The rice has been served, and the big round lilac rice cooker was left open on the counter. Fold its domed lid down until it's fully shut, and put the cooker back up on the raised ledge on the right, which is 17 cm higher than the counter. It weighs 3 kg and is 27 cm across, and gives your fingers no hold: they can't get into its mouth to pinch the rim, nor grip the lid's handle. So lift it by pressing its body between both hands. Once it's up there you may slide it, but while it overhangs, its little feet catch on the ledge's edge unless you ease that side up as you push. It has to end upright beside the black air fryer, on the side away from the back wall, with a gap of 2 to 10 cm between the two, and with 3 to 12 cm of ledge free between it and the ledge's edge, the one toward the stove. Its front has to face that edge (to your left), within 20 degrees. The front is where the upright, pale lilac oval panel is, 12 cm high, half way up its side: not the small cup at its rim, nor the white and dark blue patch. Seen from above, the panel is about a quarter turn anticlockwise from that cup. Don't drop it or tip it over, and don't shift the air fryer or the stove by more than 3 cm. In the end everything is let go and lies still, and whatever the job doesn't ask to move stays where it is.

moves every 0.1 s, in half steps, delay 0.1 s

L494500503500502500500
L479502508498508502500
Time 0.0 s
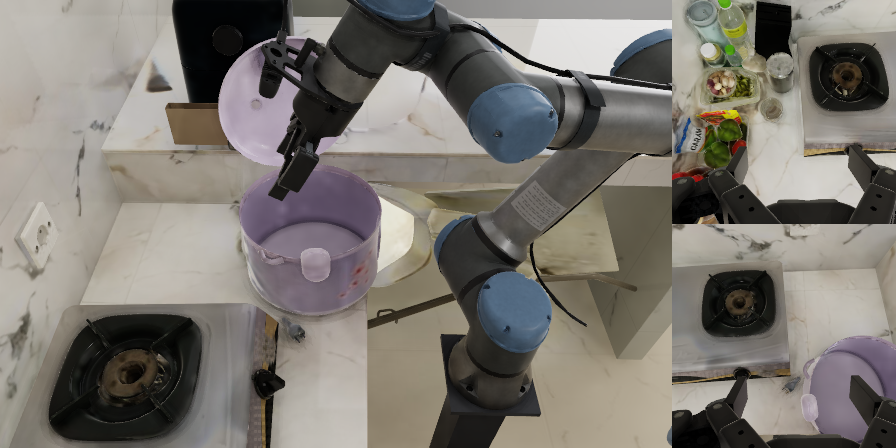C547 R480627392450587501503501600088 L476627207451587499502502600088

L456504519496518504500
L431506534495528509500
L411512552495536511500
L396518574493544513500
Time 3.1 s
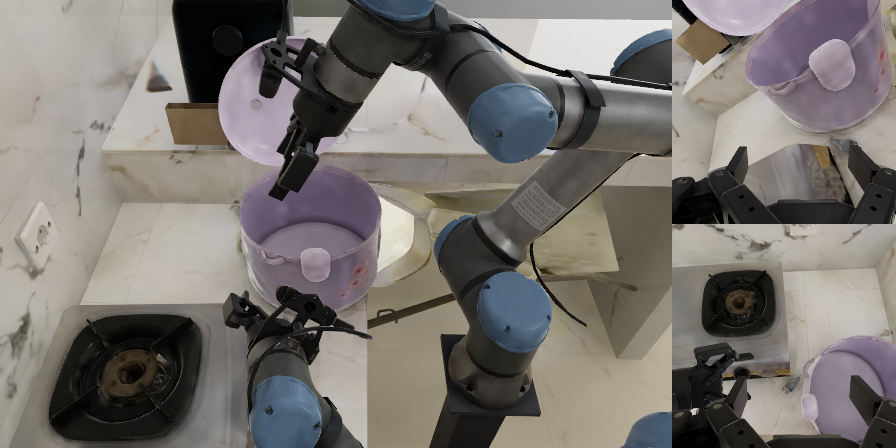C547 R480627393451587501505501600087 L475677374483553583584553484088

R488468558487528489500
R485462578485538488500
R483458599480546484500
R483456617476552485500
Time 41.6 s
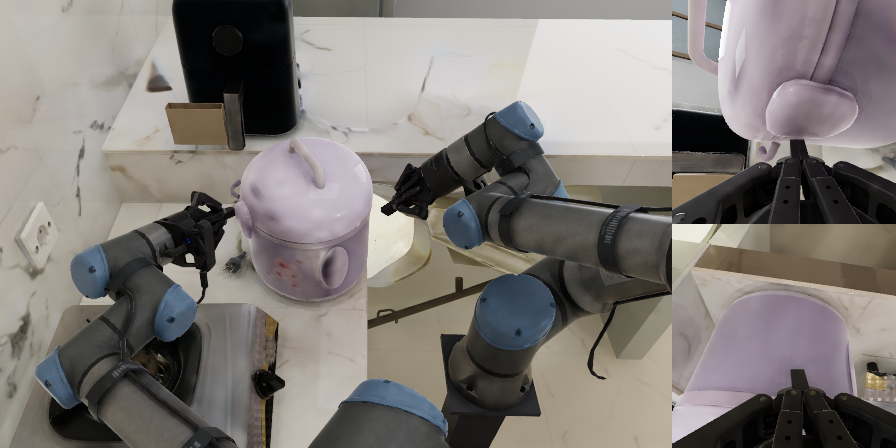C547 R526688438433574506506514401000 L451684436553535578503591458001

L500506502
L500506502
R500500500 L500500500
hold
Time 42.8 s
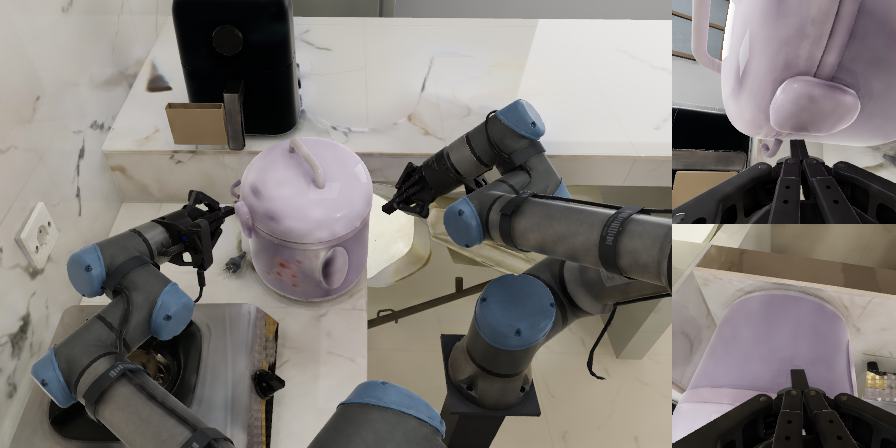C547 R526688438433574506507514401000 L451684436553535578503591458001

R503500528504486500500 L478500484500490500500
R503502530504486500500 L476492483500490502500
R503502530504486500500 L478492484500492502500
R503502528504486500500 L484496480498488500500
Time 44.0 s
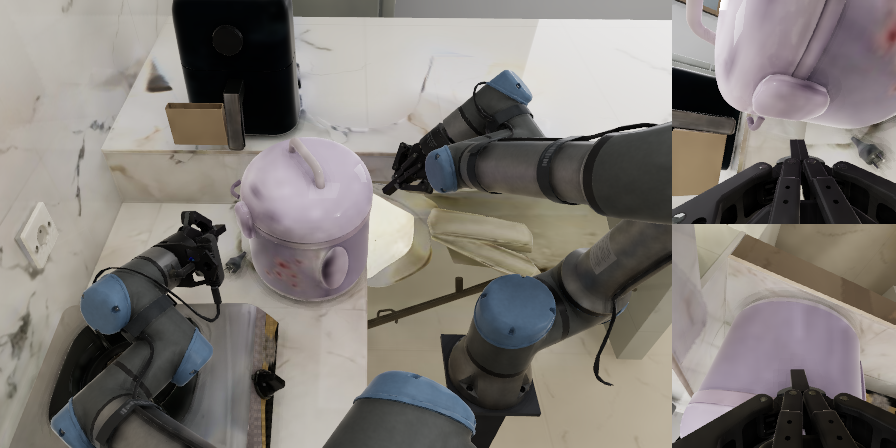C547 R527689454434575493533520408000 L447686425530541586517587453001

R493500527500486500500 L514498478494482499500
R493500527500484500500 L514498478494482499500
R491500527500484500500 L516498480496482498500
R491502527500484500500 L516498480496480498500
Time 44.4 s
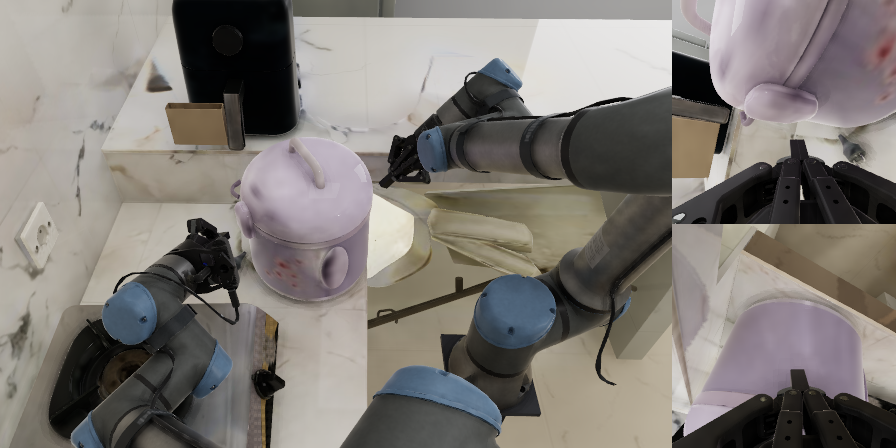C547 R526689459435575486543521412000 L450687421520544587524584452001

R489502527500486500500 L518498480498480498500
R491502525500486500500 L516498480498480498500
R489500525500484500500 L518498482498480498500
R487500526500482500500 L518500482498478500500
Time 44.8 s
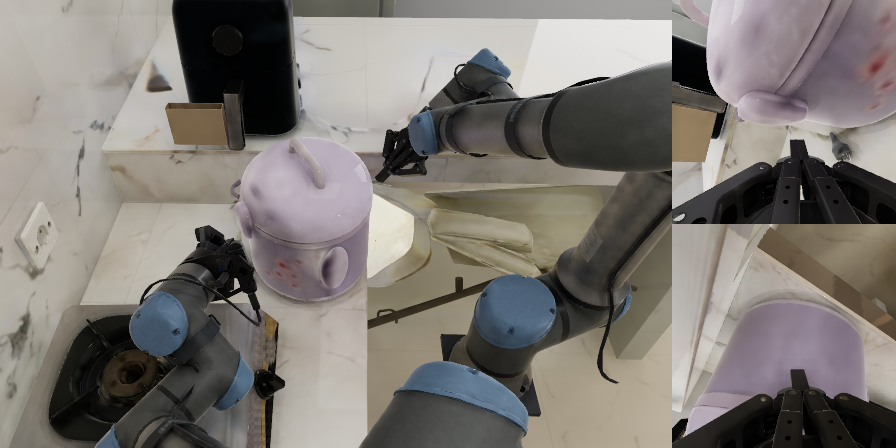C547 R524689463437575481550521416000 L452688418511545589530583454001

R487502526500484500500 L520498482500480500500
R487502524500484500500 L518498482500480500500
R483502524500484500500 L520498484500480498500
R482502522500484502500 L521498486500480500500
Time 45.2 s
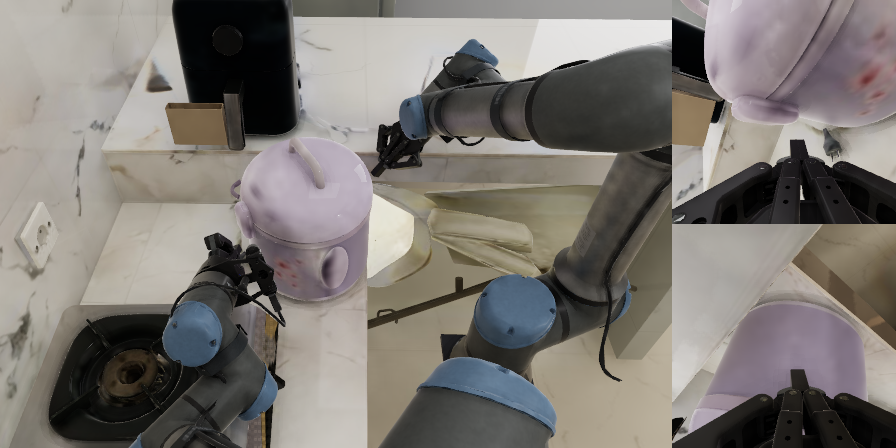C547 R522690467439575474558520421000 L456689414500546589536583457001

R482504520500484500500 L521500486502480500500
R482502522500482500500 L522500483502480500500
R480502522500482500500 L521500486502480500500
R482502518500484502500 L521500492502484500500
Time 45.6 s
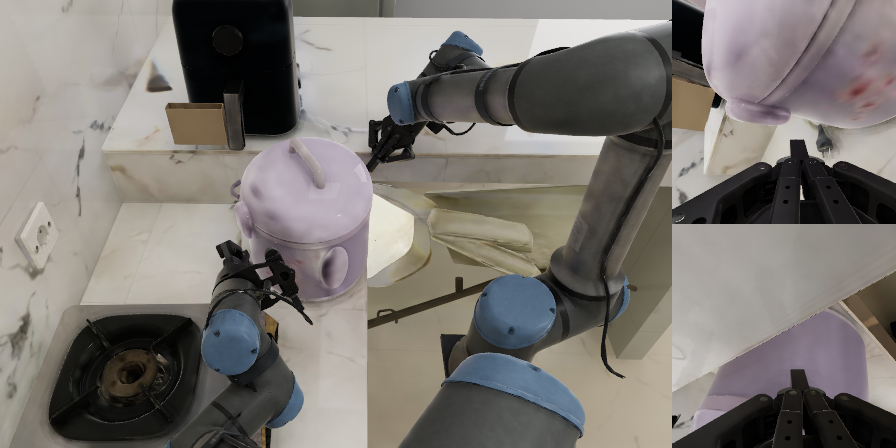C547 R519690471442575468567521428000 L459690412488545588542583463001

R481504514500486502500 L520502498502486502500
R481504514502486502500 L520502500502488502500
R483504512502488500500 L518500498502488502500
R485504510502488500500 L514500500502492502500
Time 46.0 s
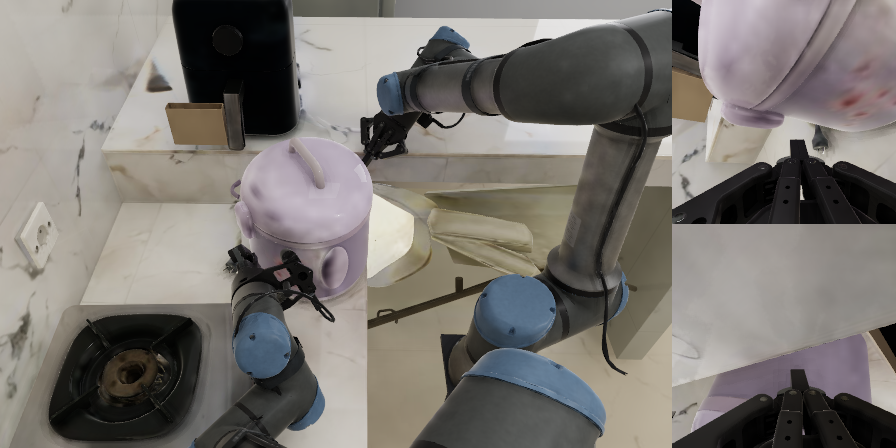C547 R515691474445575463573522435000 L463691411480544587545583468001

R487504508500490502500 L513500505500494502500
R487504508500490502500 L511500507
R487502506500490502500 L513504507500496502500
R489502505502492502500 L511504505
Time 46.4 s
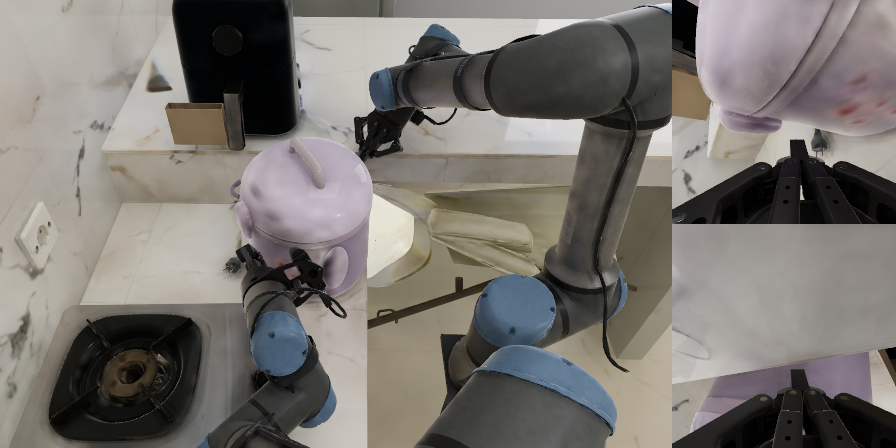C547 R513691476447575460577522440000 L465691412476544587545584470001

R491502505502492502500 L511506505502496502500
R493502505 L506504503
R492502503500494500500 L506504503
R492504503500496502500 L506504503500498500500
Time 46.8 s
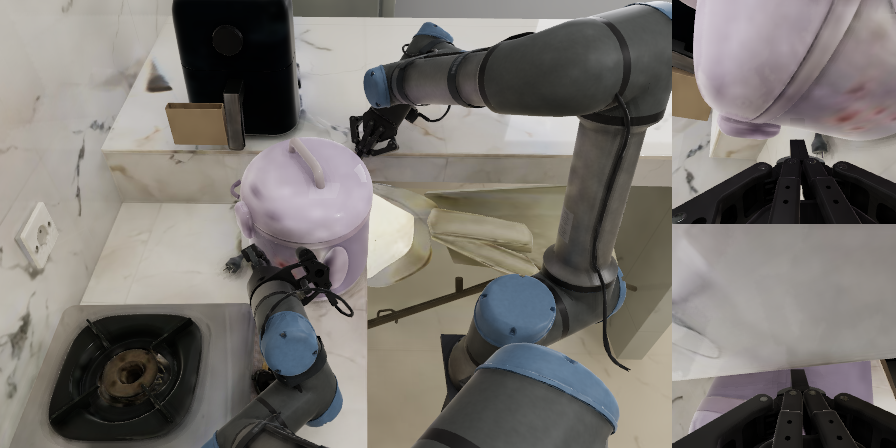C547 R511692476448575458579524444000 L466692413474543587545585472001

R492502503500494502500 L506504503
R492502503 L506504503
R494502503500496500500 L504504502500498500500
R494502503500496500500 L504504502
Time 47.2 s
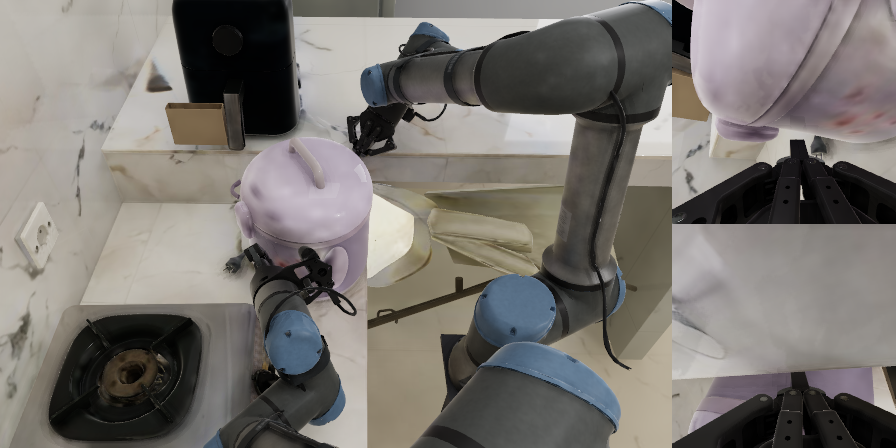C547 R510692477449574457580524446000 L467692413474542587545585472001

R494502503 L504502502
R494502503502496502500 L506504501500498502500
R494502503 L506504501
R494502503502496502500 L506504501
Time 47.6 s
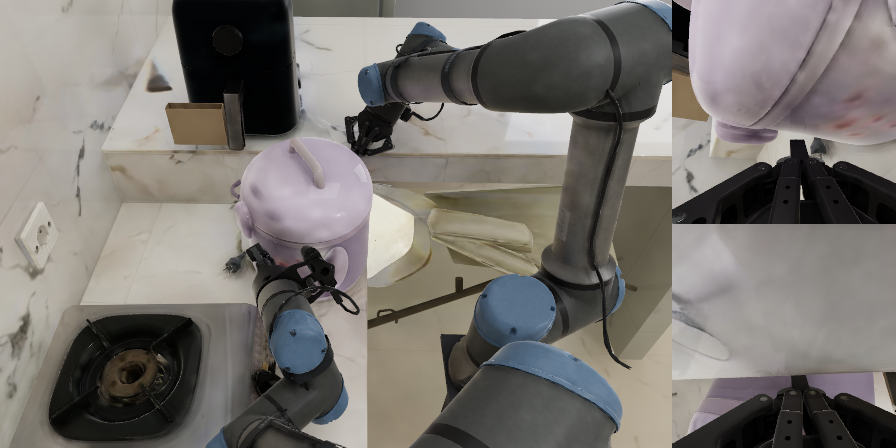C547 R509692477449574456582525448000 L468692414472542586544585473001

R494502501500496500500 L504504504
R494502503 L504504504500498500500
R494502503500496500500 L504502504
R494502503 L504500502
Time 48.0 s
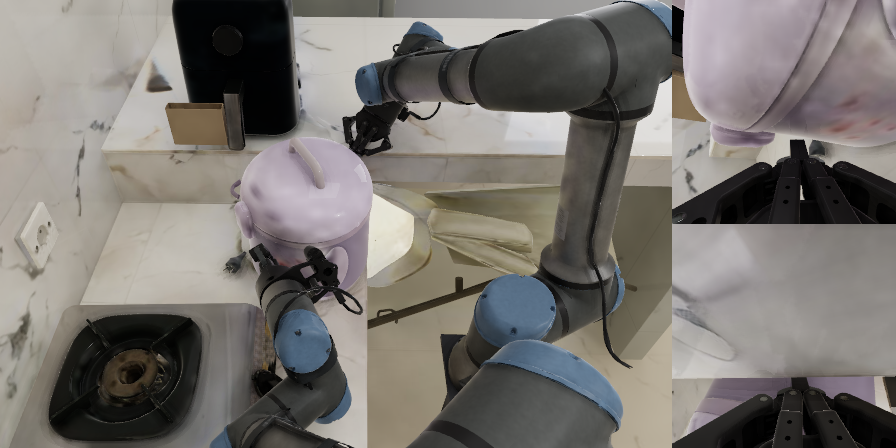C547 R508693477450574455583525450000 L469693414472542586544586473001

R496500500500496502500
hold
hold
hold
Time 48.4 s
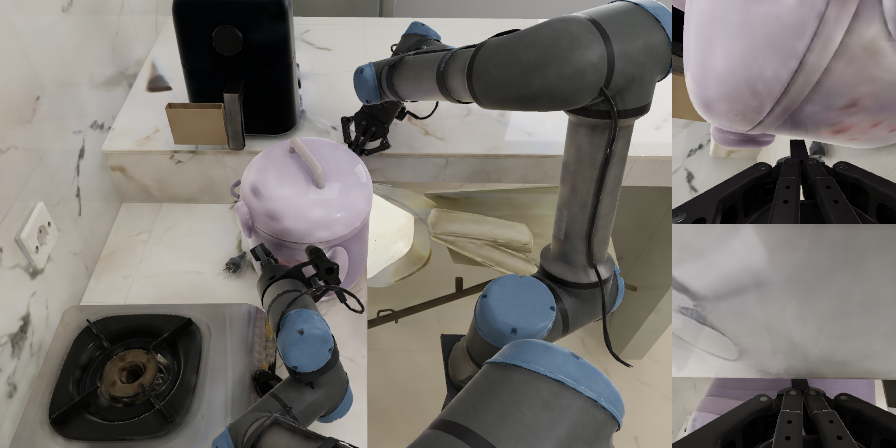C547 R508693477450574454583526451000 L469693415471542586544586473001

hold
R498500502 L500500502
R498500500 L500500504
R498500500 L501500506
R496500498 L499498506
R496500498 L499498506
R496502498 L498498504
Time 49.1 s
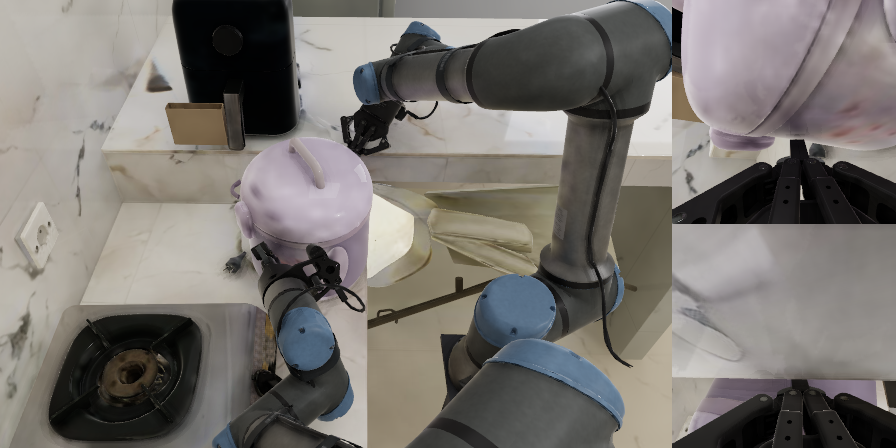C547 R507693478450574455583526451000 L469693415471542586544586473001

R498502498
R496502496 L500498504
R496500496 L501498506
L503498506
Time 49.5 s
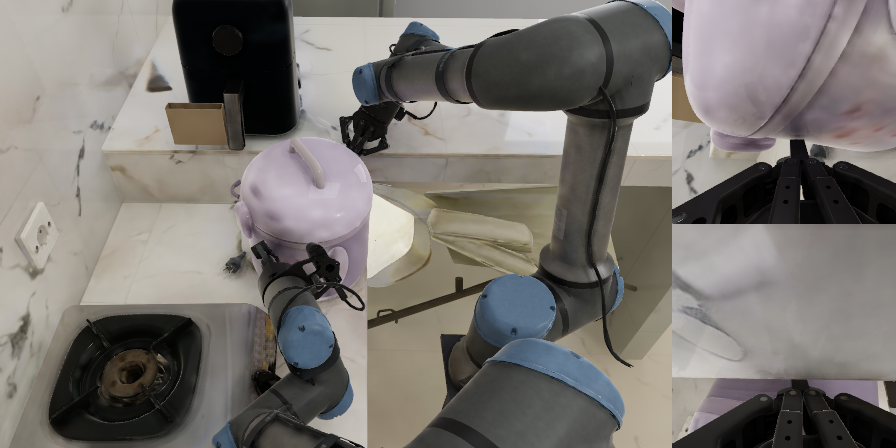C547 R507693477450574455583526451000 L469693416471542586544586473001

L502500504
L502498504
L501498506
L503498506
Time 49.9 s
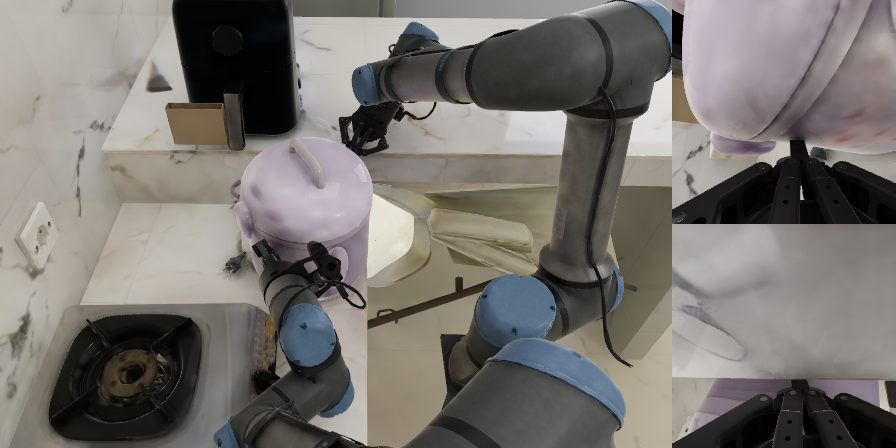C547 R506693477450574455583526451000 L470693417471542586544586473001

L500500500
L500500500
L500500498
hold
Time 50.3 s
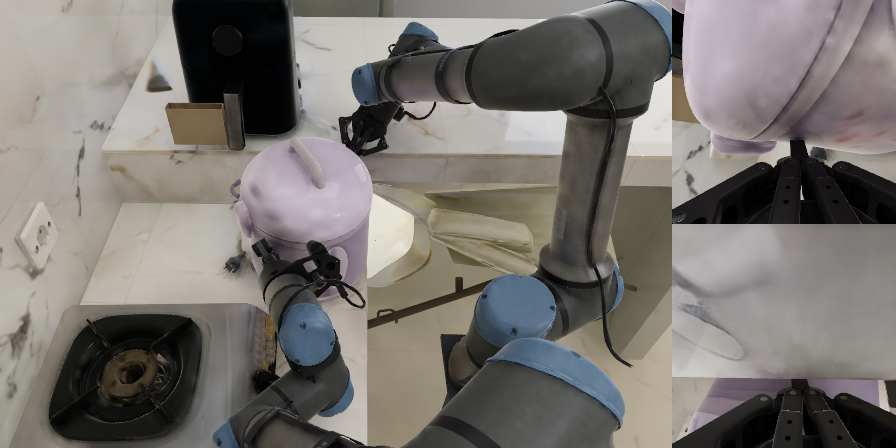C547 R506693477450574455583526451000 L469693417471542586544586473000

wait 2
R500500498
R498498498
R498498496
R498498498
R498498498
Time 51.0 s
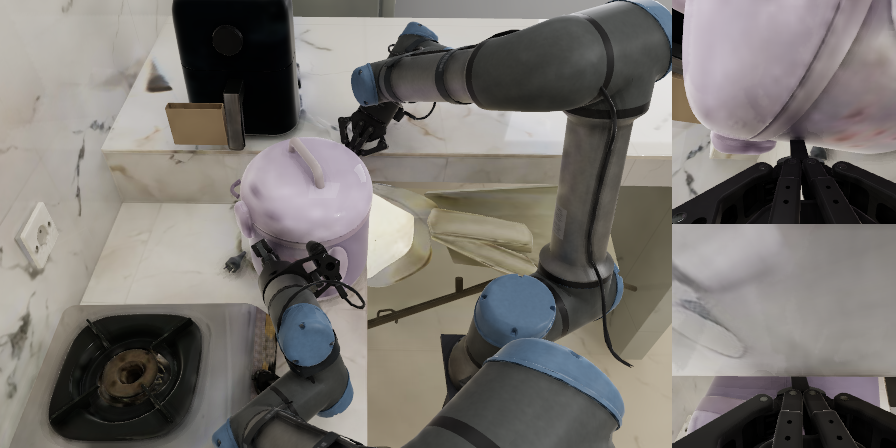C547 R506692477450574454583526451000 L469693417471542586544586473000

R498498498
R498498498
R498498496
hold
R498498498
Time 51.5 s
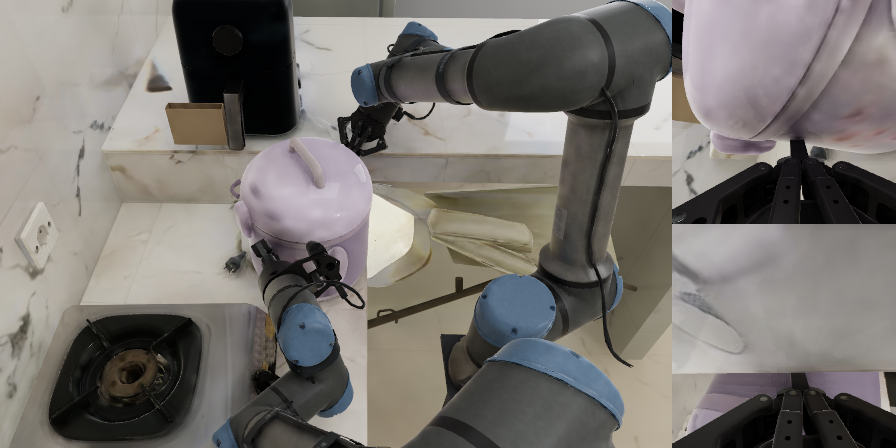C547 R506692476450574454583526451000 L469693417471542586544586473000

R500498498
R498498498
R500498496
R498498498
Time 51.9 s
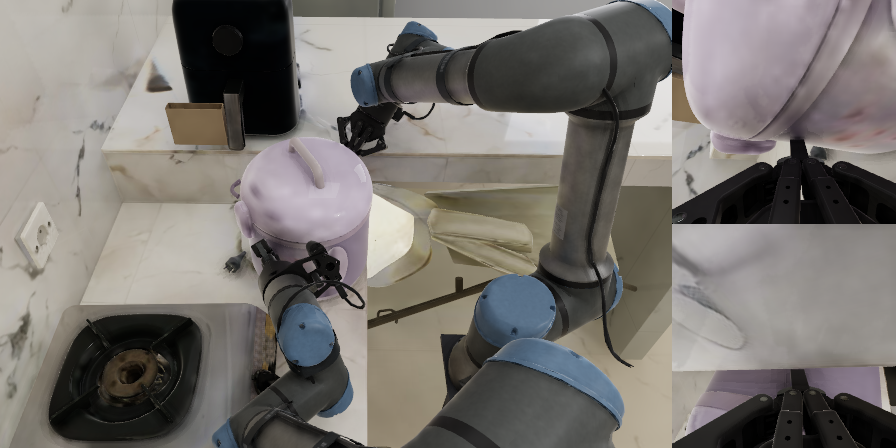C547 R505692476450574454583526451000 L469693417471542586544586473000

R500498496
R498498498
R498498498
R500500500
hold
R500500502
R502500504
R503500506
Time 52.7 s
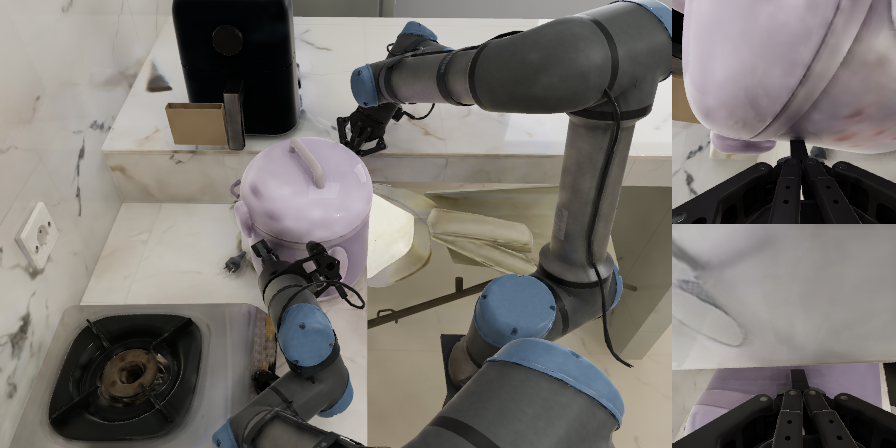C547 R505691475450574455583526451000 L469693417471542586544586473000

R503502506
R500502504
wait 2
L500498502
hold
R500500500 L502498502
R500498498 L502496504
L502496504
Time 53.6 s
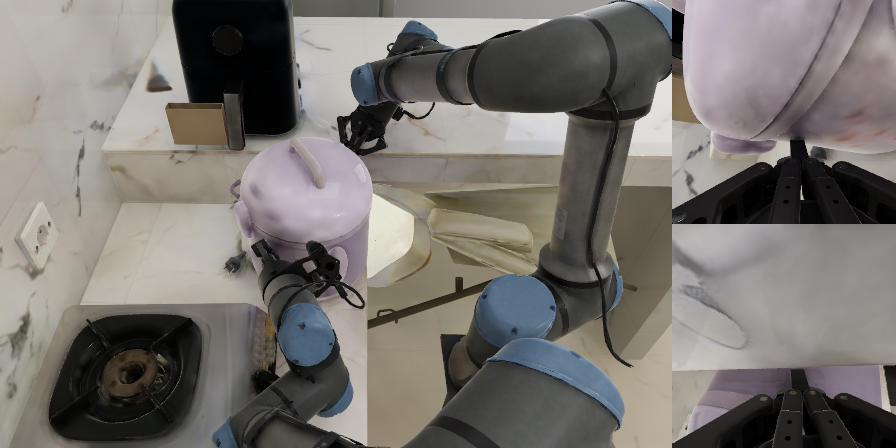C547 R505691476450574454583526451000 L469692417471542586544586473000

R498498498 L502496504
L504496504
R498496498 L504494504
R498496498 L507494505
R498494496 L507492505
R498496498 L507492505
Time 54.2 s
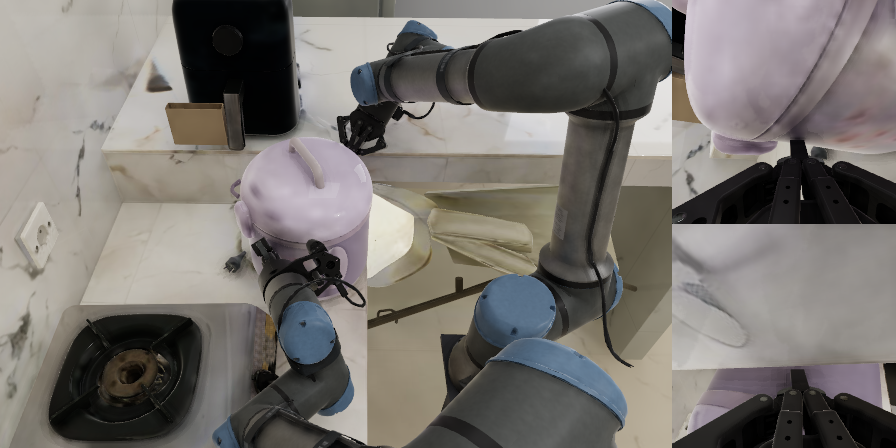C547 R505691476450574454583526451000 L469692417471542586545585473000

R498496498 L509490505
L507490505
R498496498 L507490505
R498496498 L507492505
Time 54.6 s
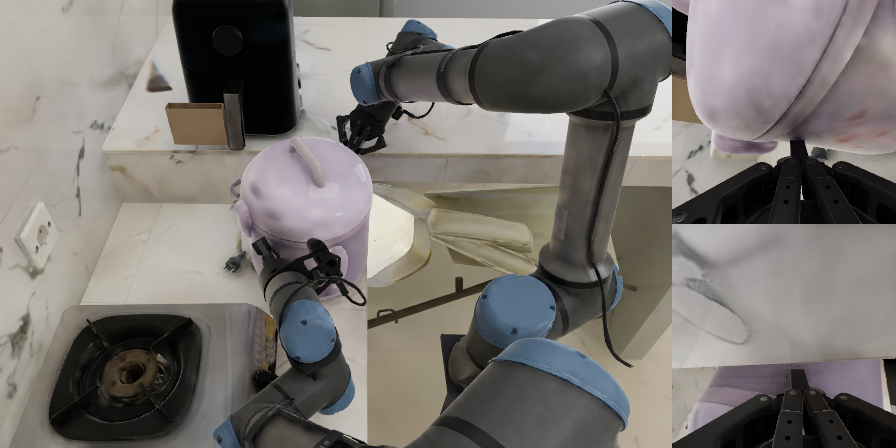C547 R505691476450574455583526451000 L470692417471542586545585473000

R500496498 L507492505
L507492505
L507492505
L507492505
L507492505
L507492505
L507492505
L507490507
R498498498 L509490507
R498496498 L509490507
R498496498 L509490507
R498496498 L509490507
R496494498 L511488507
R496494498 L511488507
R496496498 L509490507
R496496496 L509492507
R496496496 L509492507
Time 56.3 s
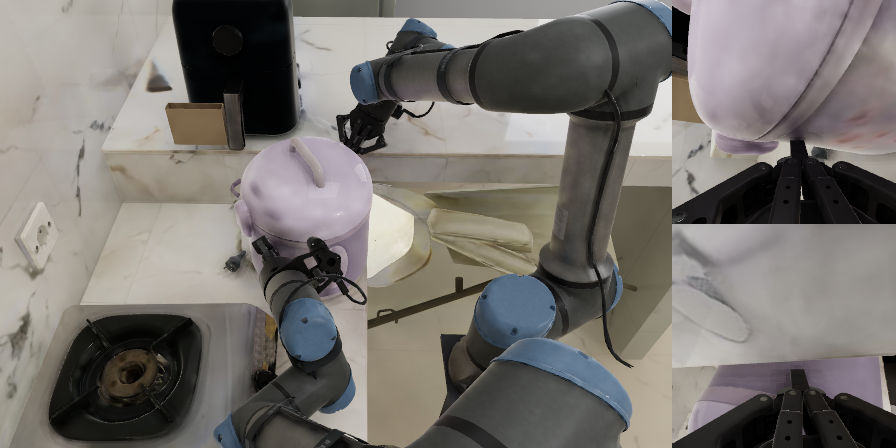C547 R505690476451574455583526451000 L470691417471543586545585473000

R498496496 L509492507
R498496496 L509492507
R498496496 L509492507
R498496496 L509492507
R496494496 L511488507
R496492496 L511486509
R495490494 L513482509
R493488495 L513480511
R495484494 L513476511
R497482494500502500500 L513476511
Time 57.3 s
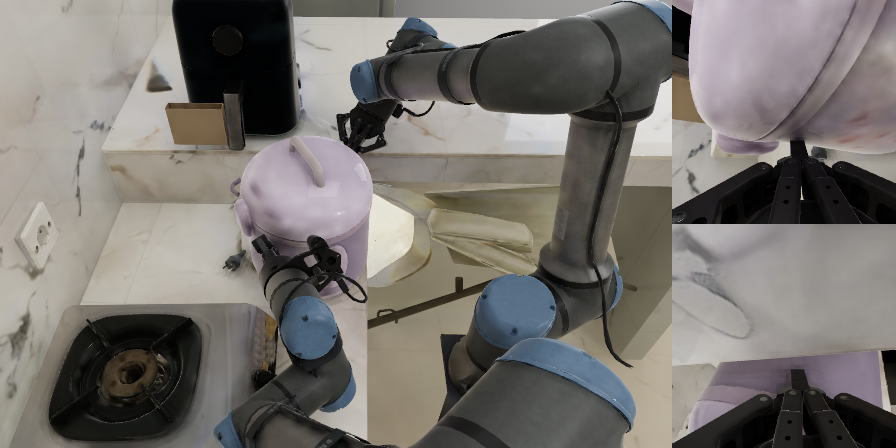C547 R505689475451574455583526451000 L469690417470543585545585473000

R501478492 L515470510502506502500
R503476492498504502500 L513466511502506502500
R501480490 L513470511502508502500
R501478492498504502500 L513470511504506500500
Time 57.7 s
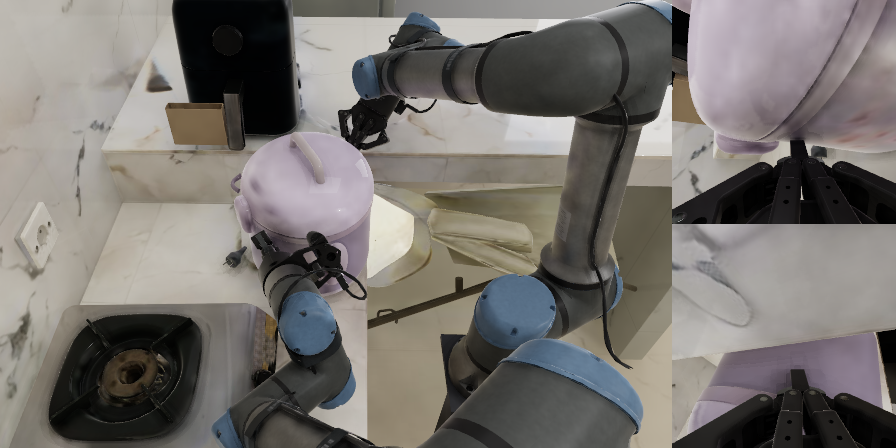C547 R506686475450575456583526450000 L470688417471543585545585472000

R501478490 L513470511504508500500
R503476490498504500500 L515464510504508502500
R503480490 L515468510502508502500
R503478492498504502500 L515468510502508502500
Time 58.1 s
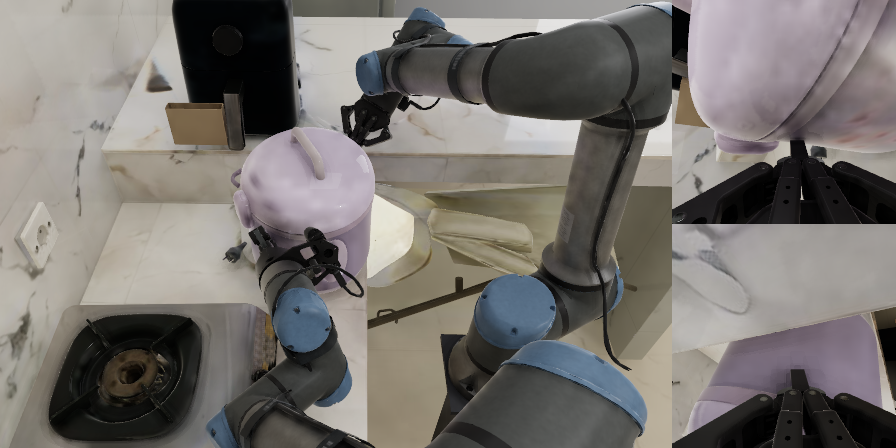C547 R507683474449575457582525448000 L469684417473543586544585471000

R503476492 L515468510502508500500
R503474492498504502500 L515464510504508502500
R503476490498504502500 L515466510504506502500
R501476492 L515468510502506502500
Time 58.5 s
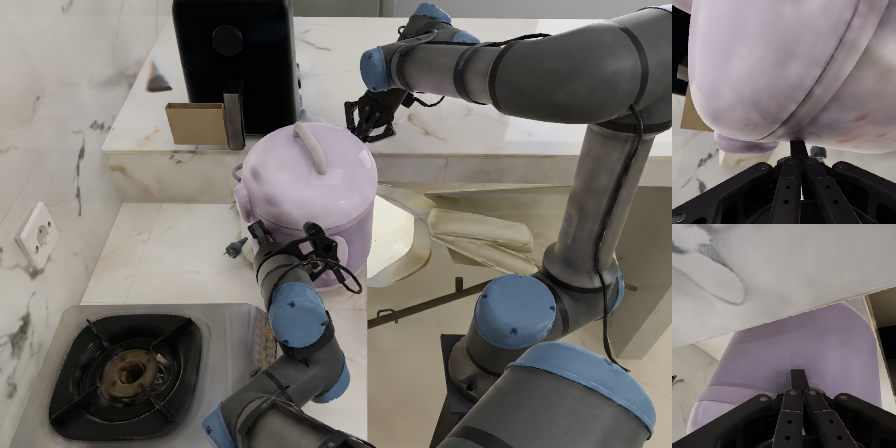C547 R509680474448575458580525446000 L470681417475543587543585470000

R501476490498504502500 L513466511502508500500
R501476490 L515466510502508500500
R503472492498504502500 L515466510504508502500
R503474492498504502500 L517466510504508502500
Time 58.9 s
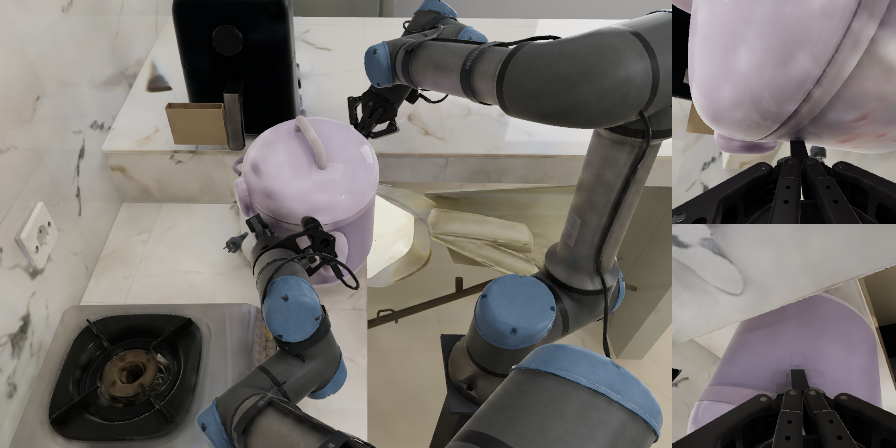C547 R510677473448575459579525445000 L470678417477543587543585469000

R501474492 L517466510504508502500
R501476492500504502500 L515466510502508502500
R501476490 L515468510502506502500
R503474492498504502500 L515466510502508500500
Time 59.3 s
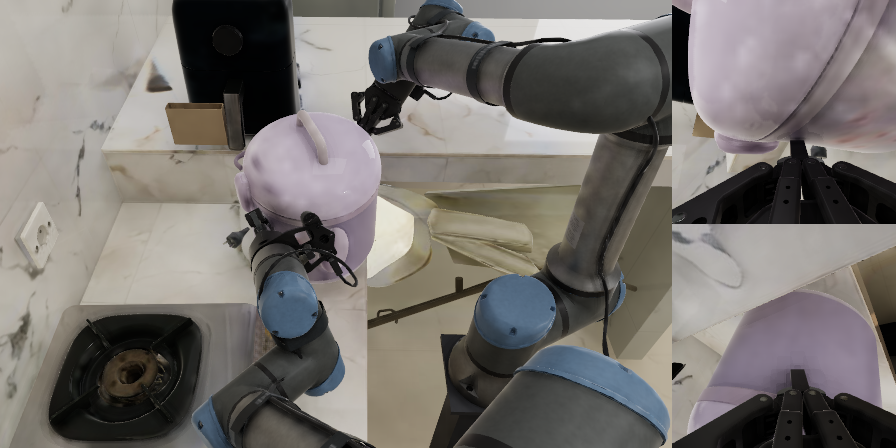C547 R512673472446575461578526443000 L470675418479543588542585468000

R503474490 L517466508504508500500
R501474492498504502500 L517466510504508502500
R499474492 L515468508504506502500
R501474492500504502500 L517466510502506502500
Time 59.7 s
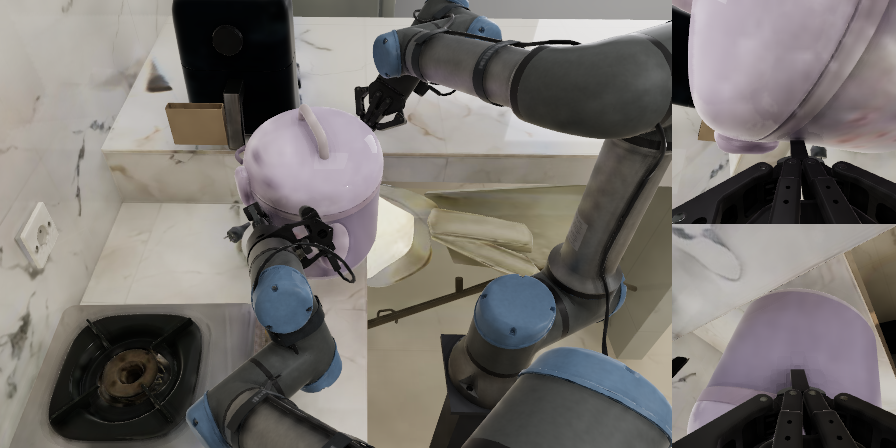C547 R513669471446575462577525441000 L470671418481543588541585468000

R503474492 L517464510502508500500
R503472492498504502500 L517464510502508502500
R501478492 L517468510504508500500
R501476492498504502500 L517468508504506502500
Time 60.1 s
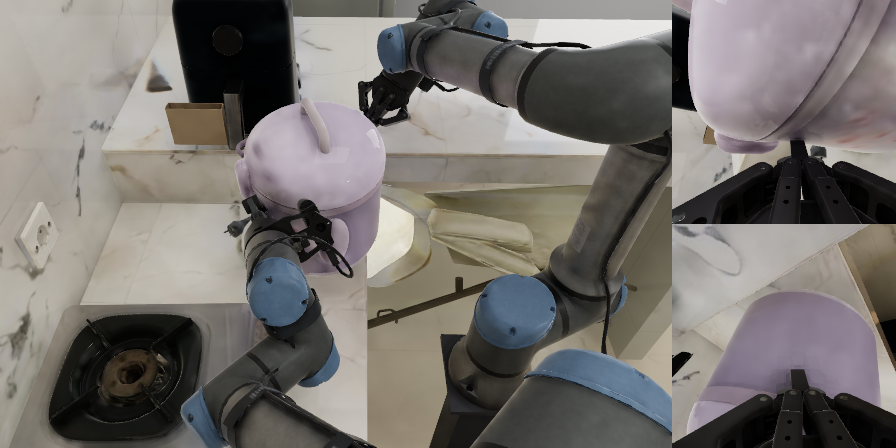C547 R514666470445575463576525440000 L470668418482543588541585467000

R499474492 L517466508502506500500
R501472492500504504500 L519464508502506502500
R501472492 L517464508502508502500
R501476492 L517468510504508502500
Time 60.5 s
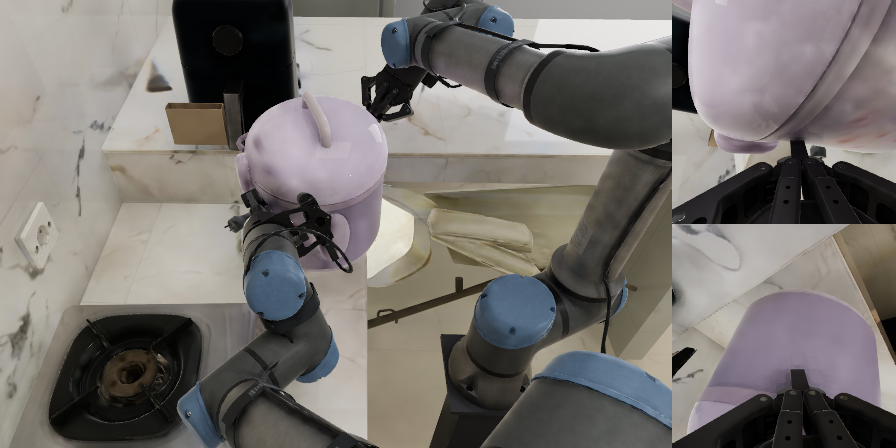C547 R516662470444575464574526438000 L471664418484543589540585466000

R501476492498502502500 L517468508504506500500
R499474494 L519468508502506500500
R501472492498504502500 L519466508502506500500
R501472492 L517466508502508502500
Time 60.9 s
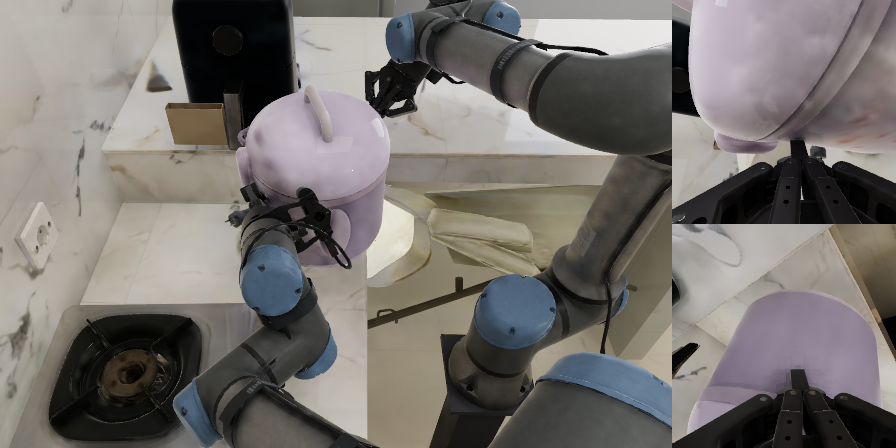C547 R517659469444575465573526437000 L471661418486544589540585465000

R501474492 L517468508504506502500
R499474494 L517466508504506502500
R499474494500502502500 L519466508502506500500
R501472494 L519464508502506500500
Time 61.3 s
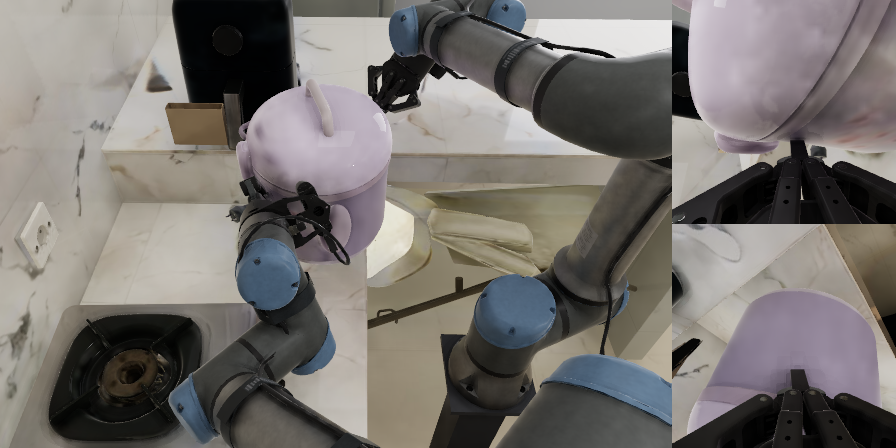C547 R518656468443575465573525436000 L471658418487543589539585465000

R501472492500504502500 L519464508502506502500
R501476494 L519468508504506502500
R501476494 L519468510504506502500
R502476496 L521468510504506500500
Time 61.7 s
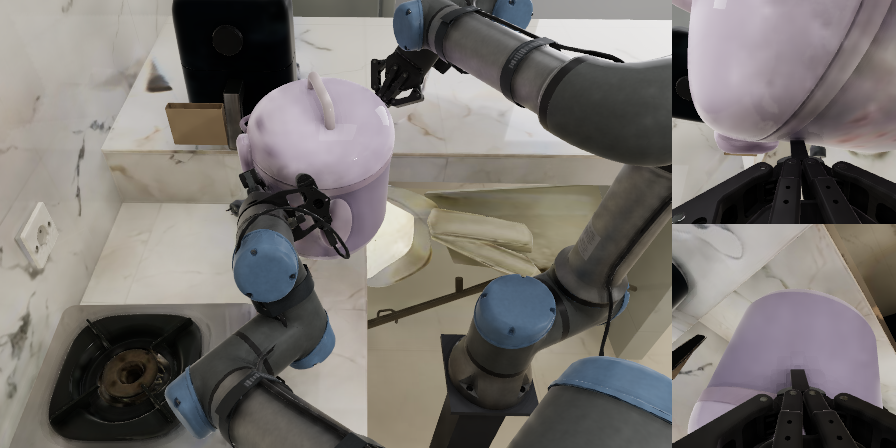C547 R519653468443575467571526435000 L472655418488543589539585464000

R502472496 L521464510502506502500
R502474496498502502500 L523464509502506502500
R502476496 L521468510
R504478498 L523470511
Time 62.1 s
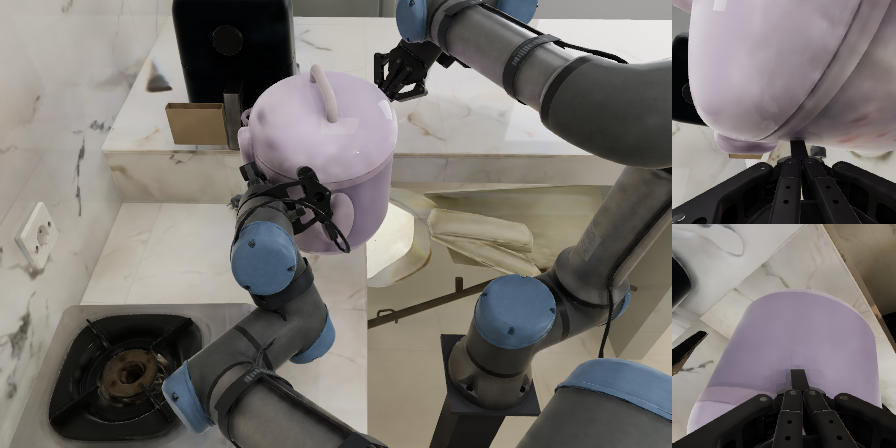C547 R520649468443575467571525434000 L472651418489543590538585464000

R504476500 L526470513
R504474500 L526468513
R504474500500502502500 L526468513
R504478498 L523470511502506500500
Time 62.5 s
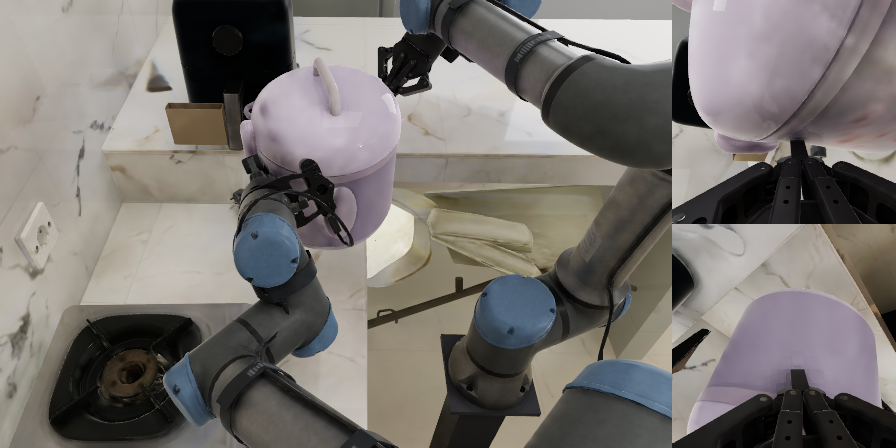C547 R522646468442575467571525434000 L474648419489543590538585464000

R506480499 L526472513502506500500
R506480501 L528472515504506500500
R507478505 L530470517
R507480505 L530470517
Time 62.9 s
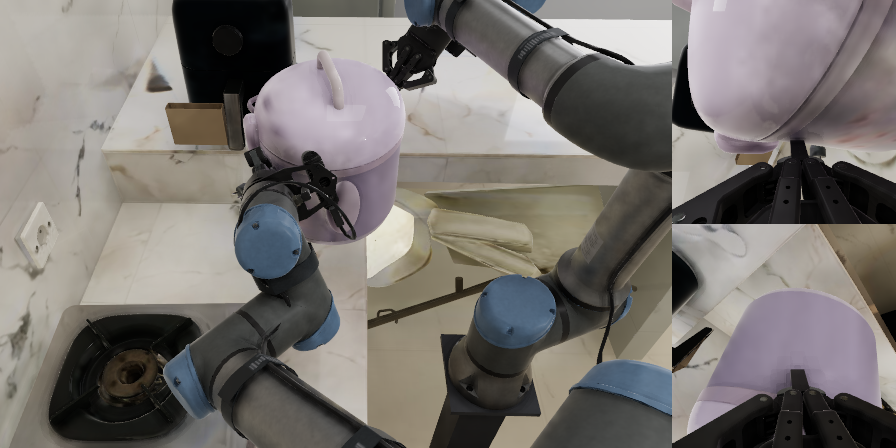C547 R524643469442575468570526433000 L475645420490543590539585464000

R506482503 L528472515
R507484505 L530474517
R507486507 L530476519
R509486511 L533474520
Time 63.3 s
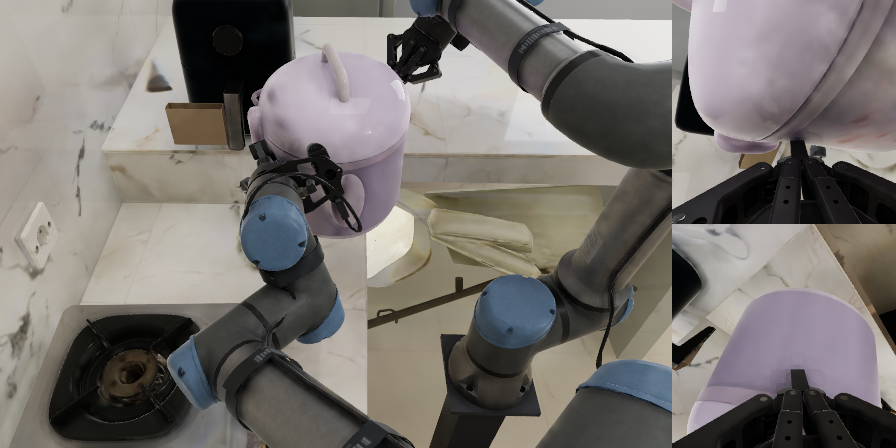C547 R526641470442575468570526433000 L477643422490543590538585464000

R509486509 L533476520
R507488507 L530478519
R507490507 L530480519
R507492509 L533482520
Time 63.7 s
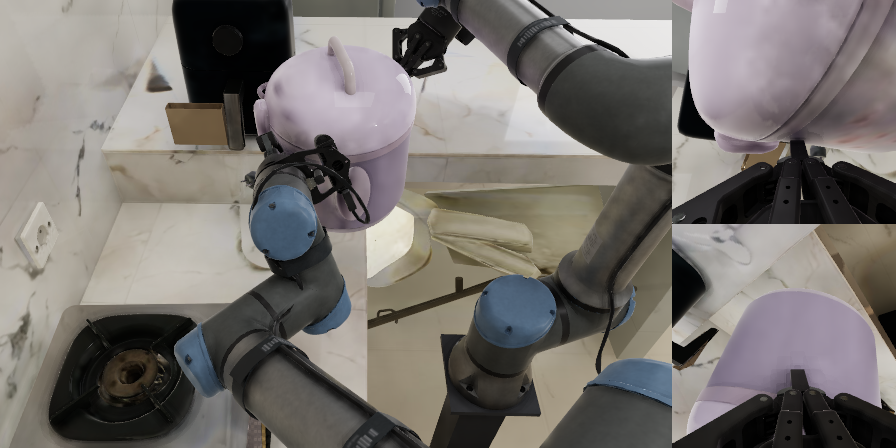C547 R528639472442575468570526433000 L479641424490543590538585464000

R510490513 L535484522
R509490511 L533486522
R507492507 L531490521
R507494509 L529492521
